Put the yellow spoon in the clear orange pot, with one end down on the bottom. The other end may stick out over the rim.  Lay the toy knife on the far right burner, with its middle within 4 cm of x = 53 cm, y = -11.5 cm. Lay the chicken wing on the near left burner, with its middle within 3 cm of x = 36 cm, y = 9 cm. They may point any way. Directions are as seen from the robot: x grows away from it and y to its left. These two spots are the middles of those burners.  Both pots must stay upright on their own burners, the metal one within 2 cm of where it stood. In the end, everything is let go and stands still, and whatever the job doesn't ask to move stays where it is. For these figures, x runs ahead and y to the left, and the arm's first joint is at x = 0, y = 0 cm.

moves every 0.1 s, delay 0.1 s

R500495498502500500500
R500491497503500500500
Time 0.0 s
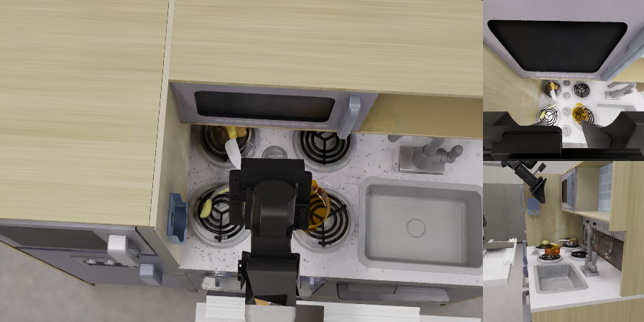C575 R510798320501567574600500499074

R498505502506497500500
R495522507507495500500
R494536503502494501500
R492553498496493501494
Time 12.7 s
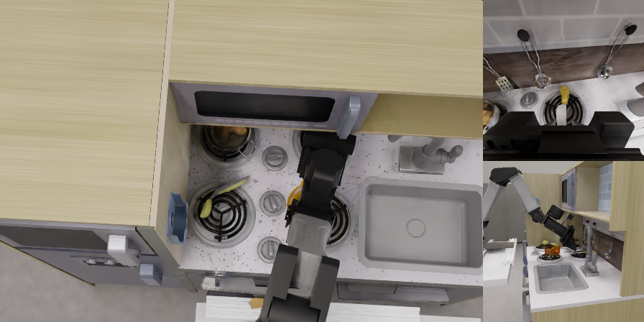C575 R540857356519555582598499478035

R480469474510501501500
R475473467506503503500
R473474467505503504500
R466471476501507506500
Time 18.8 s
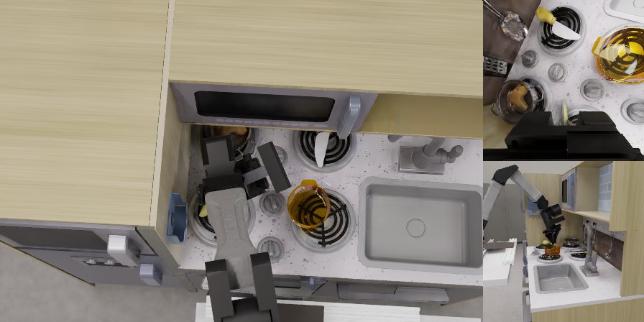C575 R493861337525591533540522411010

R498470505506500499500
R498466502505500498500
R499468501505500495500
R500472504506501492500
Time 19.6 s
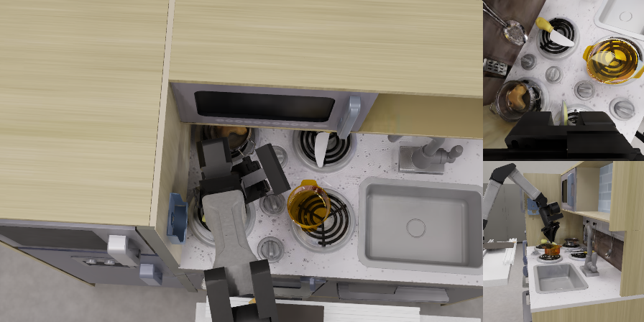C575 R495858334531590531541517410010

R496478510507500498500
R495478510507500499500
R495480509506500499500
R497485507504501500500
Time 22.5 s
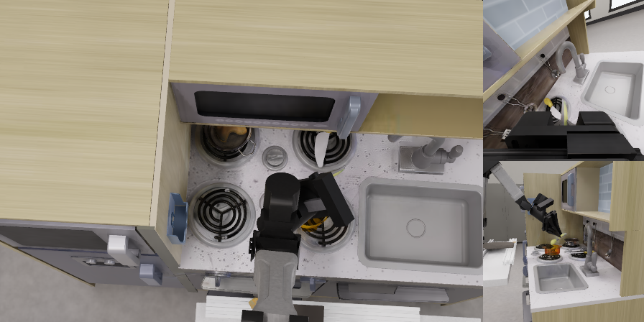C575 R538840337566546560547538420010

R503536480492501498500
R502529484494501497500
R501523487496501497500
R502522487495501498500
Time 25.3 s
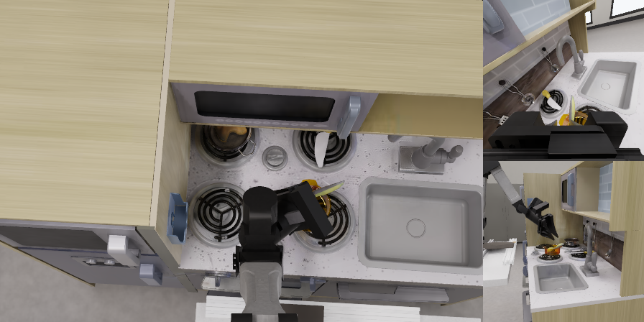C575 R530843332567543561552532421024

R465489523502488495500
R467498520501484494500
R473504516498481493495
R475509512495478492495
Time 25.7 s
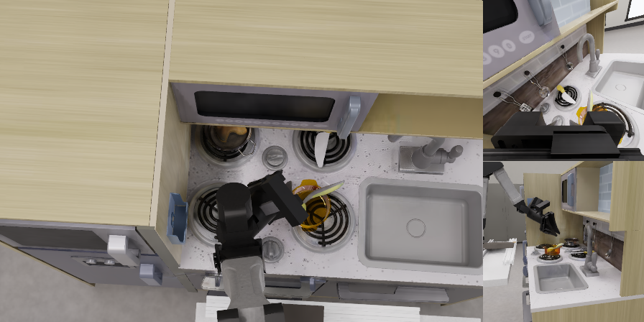C575 R520841338561538569561533428024

R476511509494475491500
R475514506493474491500
R475515505492473490494
R475515505492473490495
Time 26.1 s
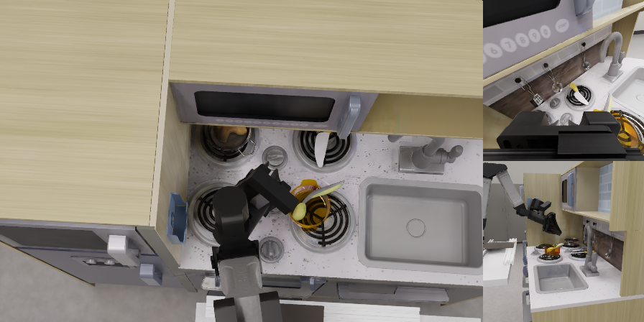C575 R513841343547533582579526444017

R474509509495473490500
R472504513497473491500
R472504512497473491494
R472505512497473491495
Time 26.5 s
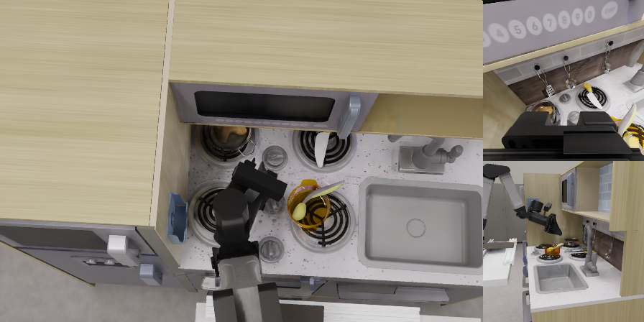C575 R507843346532532589590518461014

R471504515498473491500
R471502519498473491500
R472501524499475493495
R475500525500479494495
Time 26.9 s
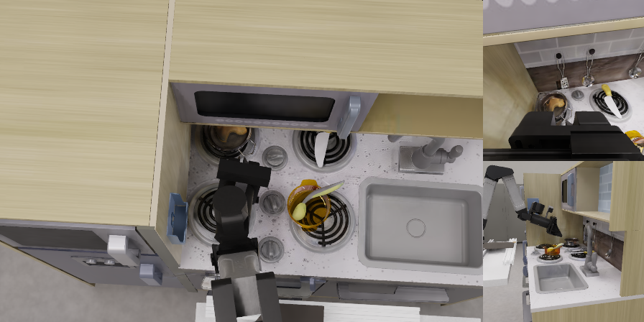C575 R498847350509536593599508487003

R479502521500483495500
R483503517500486496500
R489500512500490498500
R492499511500492499500
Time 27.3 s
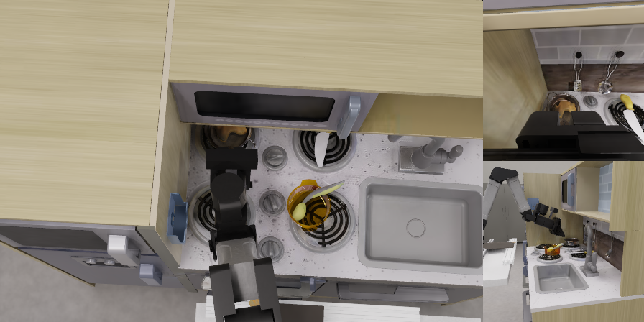C575 R493849355497536593600503502000

R494499512500494499500
R494500513500495499500
R494501512500495499500
R495501511500496500500
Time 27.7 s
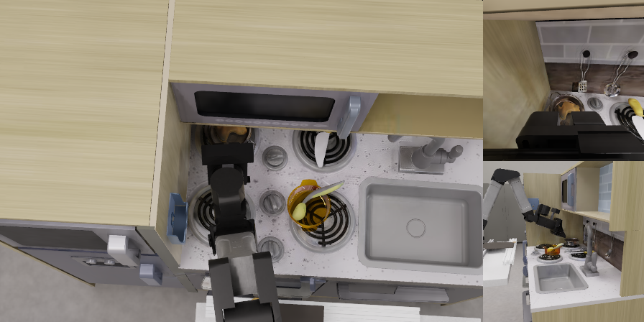C575 R491851357493538592600502507000

R497499510501496500500
R497496508501497500500
R496493508502498500500
R497491508503498501500
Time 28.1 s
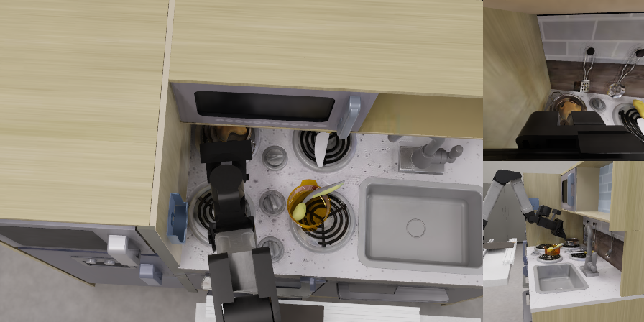C575 R490852358491538592600501509000

R497492507
R497493507
R498494506
R498494506
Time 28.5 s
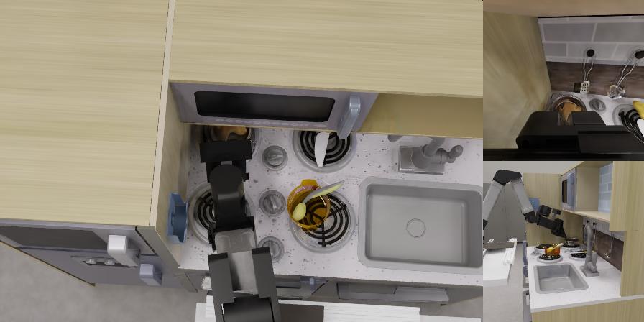C575 R490852358491538592600501509000

R498494506
R498494506
R499496504
R500498502
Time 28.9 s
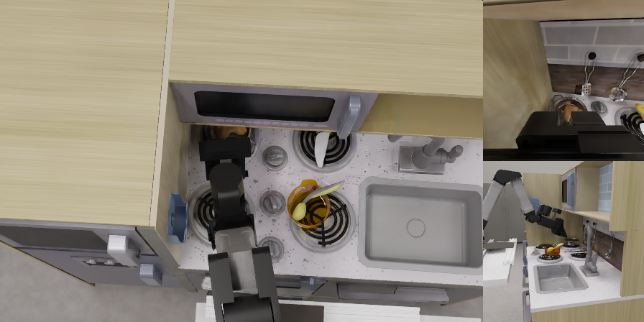C575 R489851359490537593599502510000

hold
hold
hold
R499504507499500499500
R498508514
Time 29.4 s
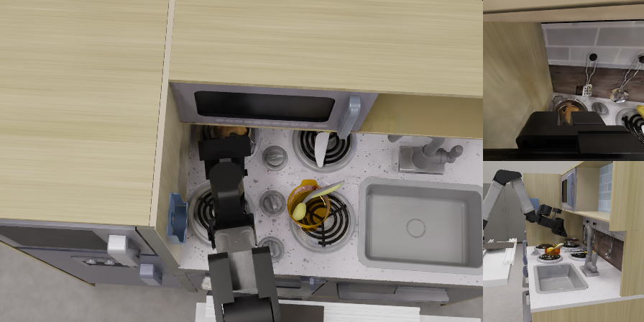C575 R489850360489536593599502511000

R497511519498500499500
R497513519497500499500
R499509512
R499506512
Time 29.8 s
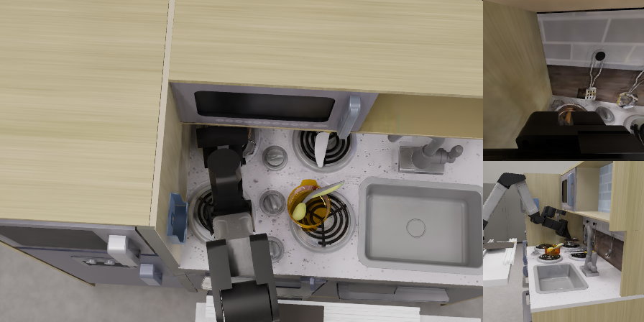C575 R488853367489537592599501512000

R498506511498500499500
R499507510
R499507508
R500507506497500499500
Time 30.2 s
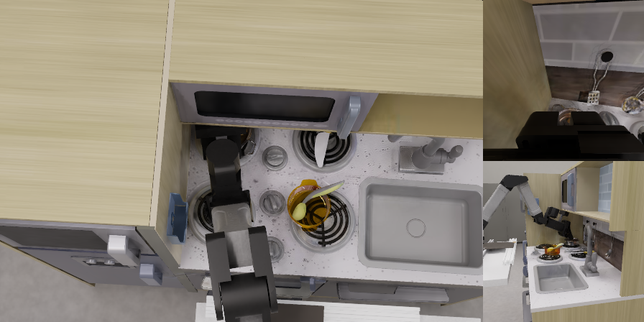C575 R487855371489538592599501512000

R500508506497500499500
R500505504
R500507502
R500509501497499499500
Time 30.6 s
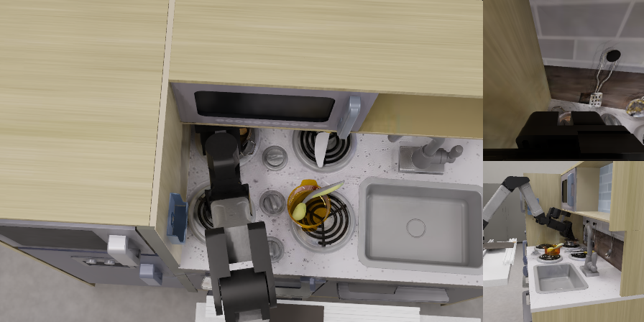C575 R487856373489539591599500512000

R500510501497499499500
R500505501
R500501501500500500500
hold
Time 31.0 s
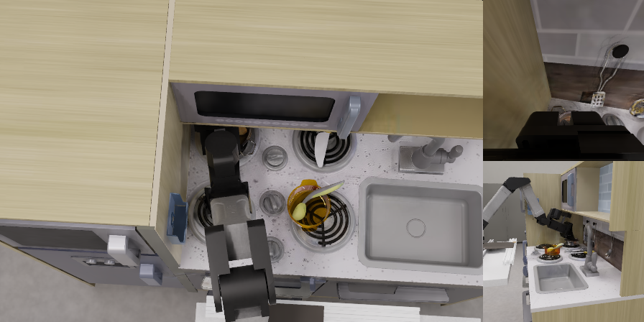C575 R487858374488541590599500513000

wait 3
R502490498
R503480496502500501500
R502480495
R502481495502499502500
R503482493501498502500
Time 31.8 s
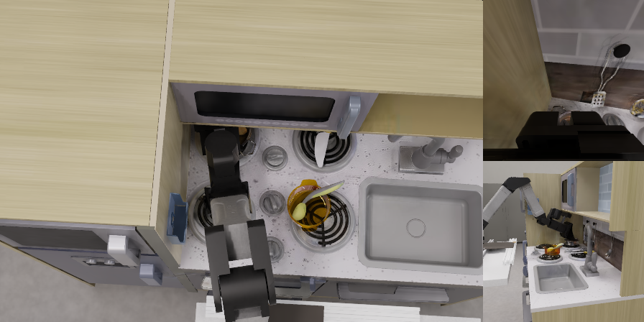C575 R486858373488541590599500513000

R504484490499497503500
R507485488498497503500
R508485488498497503500
R507485488498497503500
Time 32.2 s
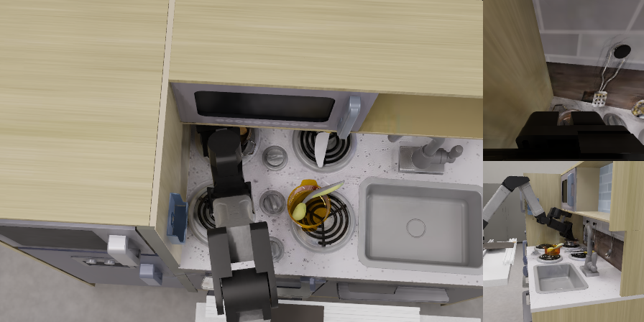C575 R486857372484543589599503517000

R505486487498497503500
R505486486498497502500
R505486486498499501500
R505480488504500502500
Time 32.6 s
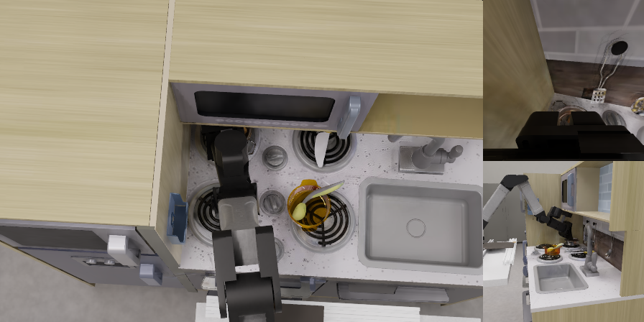C575 R487857370480546586598505520000

R505475491509500503500
R513473482511504503508
R520474472509508504508
R522479466503515503516
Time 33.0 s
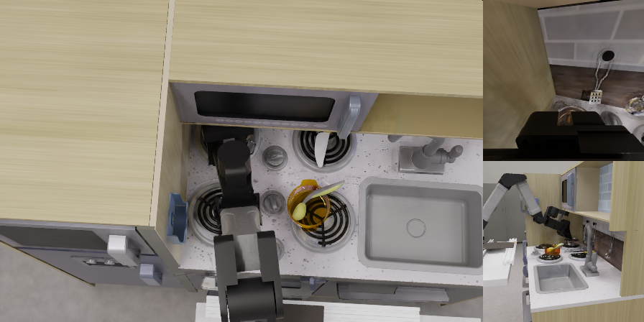C575 R487854368479539590598505521000

R520482467499520502509
R519484475498525501515
R518486480497528500507
R516484486499529501514
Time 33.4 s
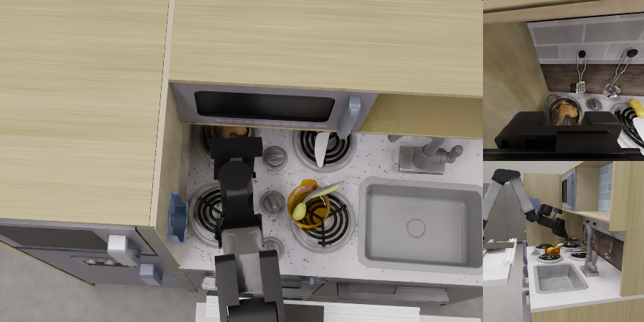C575 R493851359491539592600506507021

R519479490501531502507
R524478489502532503514
R527476489503532503508
R525478487504528502527
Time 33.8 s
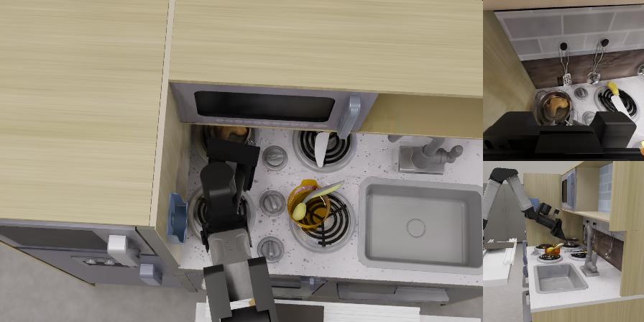C575 R496852354515546588598503481038

R520481486504522502520
R515485485503517501511
R512489484502514501500
R508490486503511501500
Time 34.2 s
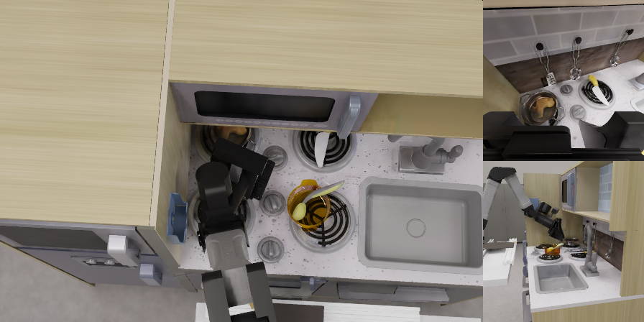C575 R502851350534547581592502460065

R505489490503507501500
R503489491503505501500
R502491494502503500500
R501493497502503500500
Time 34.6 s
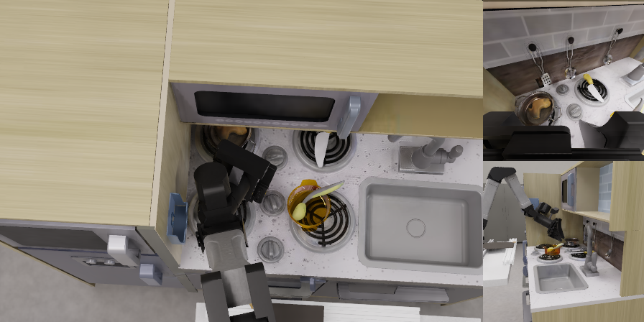C575 R504851349539547579589503454065

R500495499
R499496502
R498498504
R497499506
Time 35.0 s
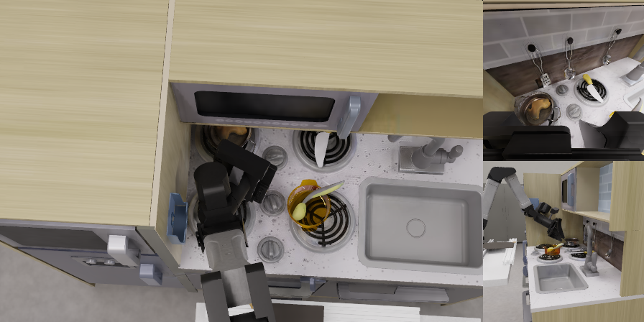C575 R504851349540547579588503453065

R498499503
R499497502
R499496501
R499496501
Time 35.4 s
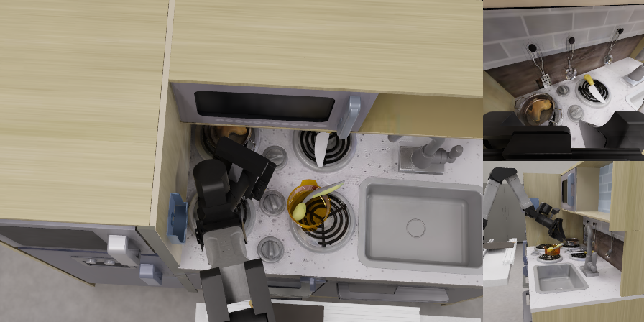C575 R504852350540547579588503453065

R499497500
R499498499
R499498499
hold
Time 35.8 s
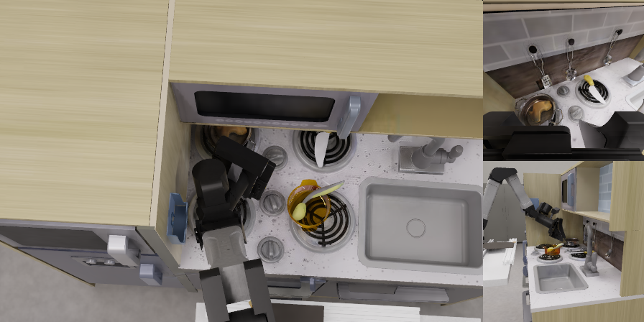C575 R504851351541546579588503453065

hold
hold
hold
hold
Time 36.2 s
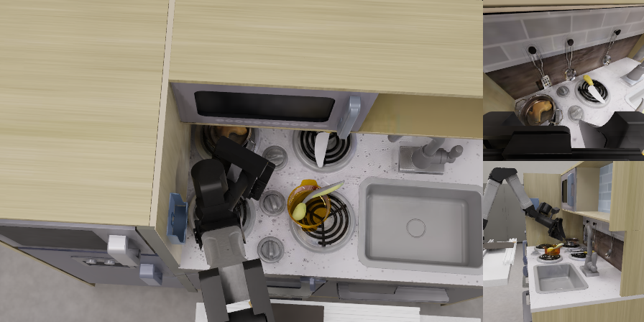C575 R504851351542546579588503452065

R496502501499492500495
R492505501499485499495
R487506504500478498490
R484512501498474497490
R485516500496473496495
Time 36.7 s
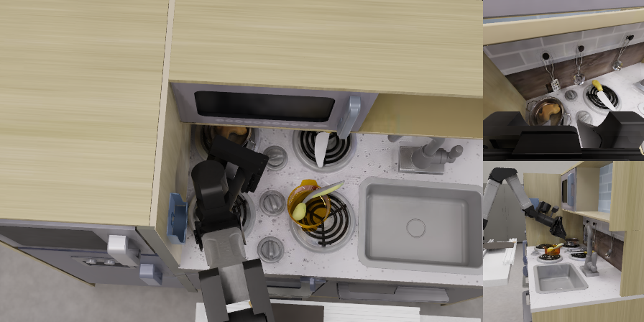C575 R499848354531541586593507464050

R486517500496472496490
R484515506498472496490
R481512511500471496490
R479513514501472496490
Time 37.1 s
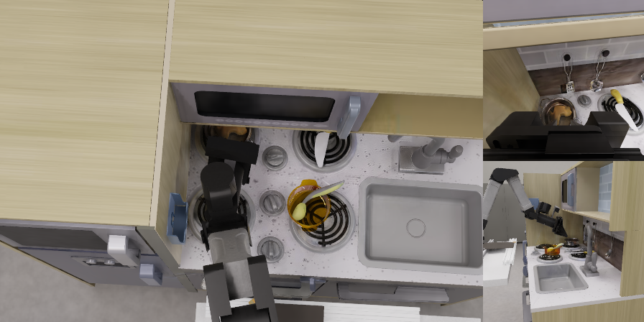C575 R494849358510538592599506487033

R479509518503473497490
R484508519503480497492
R490511518501486498490
R495513517500492498492
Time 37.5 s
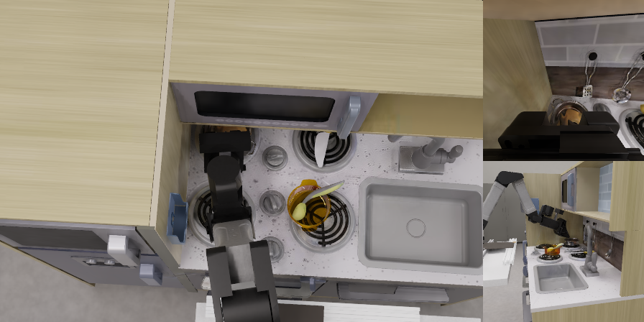C575 R488851363491536593600505508017

R498512517499495498496
R502509511499497499493
R503508510
R504509509
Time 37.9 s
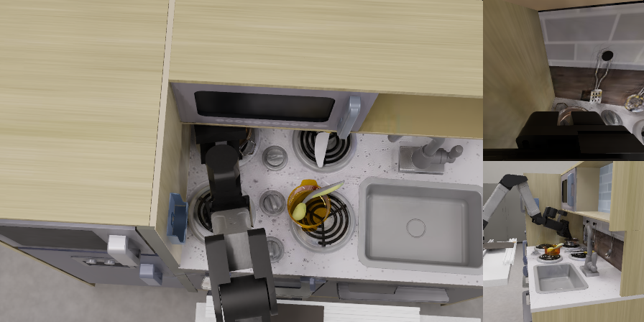C575 R485854369486536592599504513001

R504510508498498499496
R505511506497498498500
R506511506497498498500
R506510506498499498500
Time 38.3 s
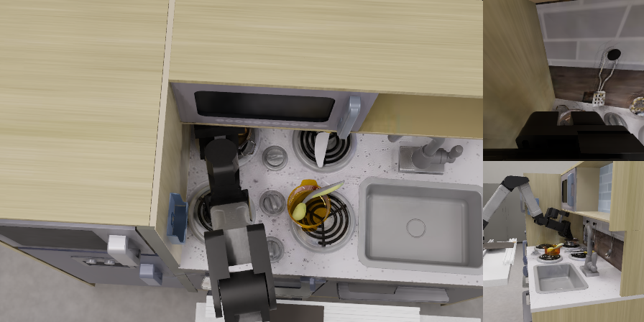C575 R485855371485537592599504514000

R506510505497499499500
R507511504497499499505
R506509503
R505507501
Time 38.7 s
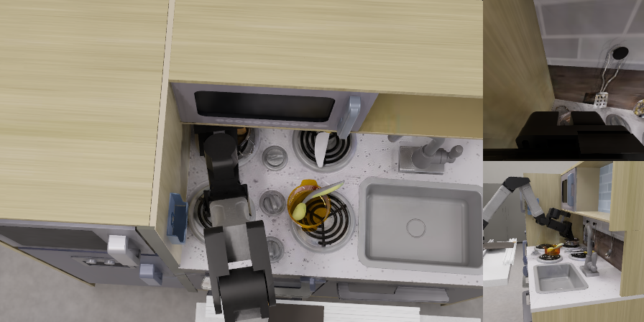C575 R484857373485539591599504514000

R506507500
R506507500
R506506500
R506507500
R506507500
R506506500
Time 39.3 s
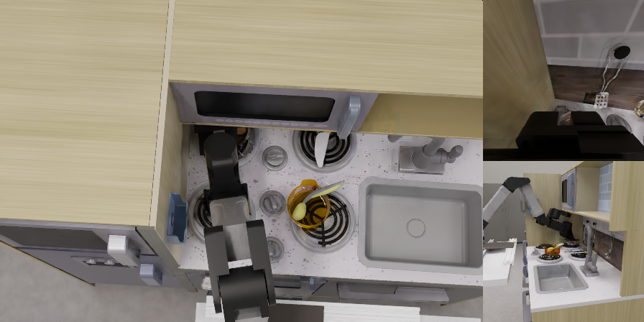C575 R485857373485539591599504514000

R504503500
R502501500
hold
hold
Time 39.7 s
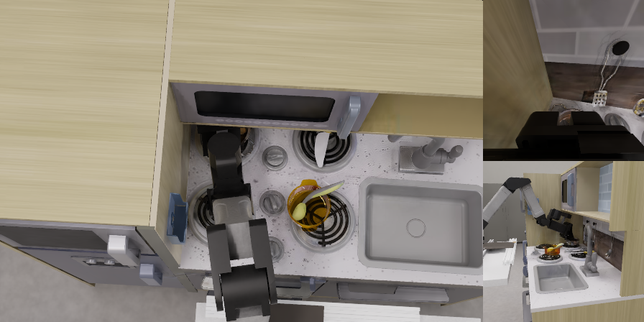C575 R486858373485540590599504515000

hold
R500493501
R500486501502500500500
R500489500501500500500
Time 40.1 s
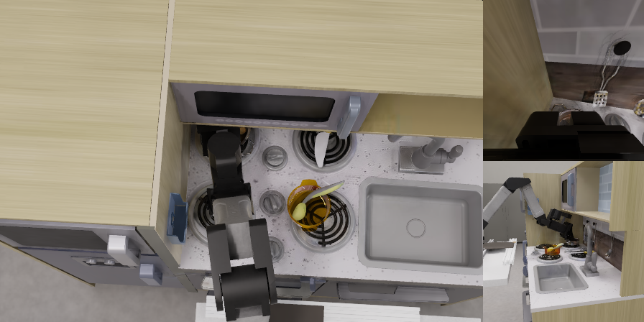C575 R486858373485540590599503515000

R500492498499500500500
R501494497
R501495495498501500500
R501498493497501499500
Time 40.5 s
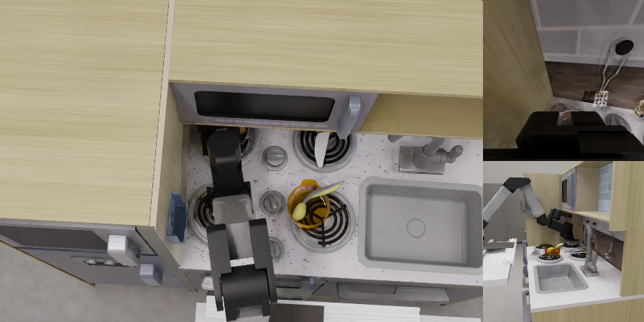C575 R486859373485542590599504515000

R502499493497501499500
R501499493
R502498493
R502498493
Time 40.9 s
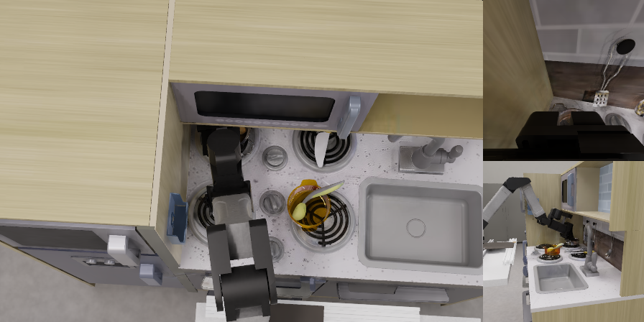C575 R486859373485543589599504515000

R502498493
R501498493
R501498494
R501498495
R500498496
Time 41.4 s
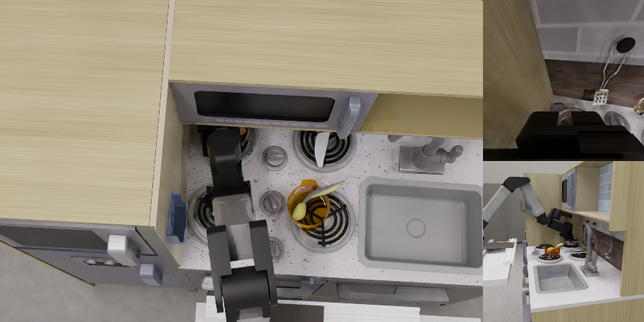C575 R486859372485544588599504515000

R500498498
hold
R500498500
hold
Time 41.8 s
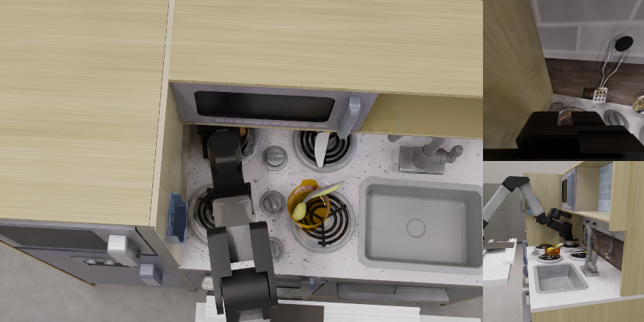C575 R486859371485545588599503515000

R500498501
hold
R500498501
R500498501
R500498501
hold
R499498501
R499498501
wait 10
R500499500499500500500
R500499498
R500498498498500500500
R500499497
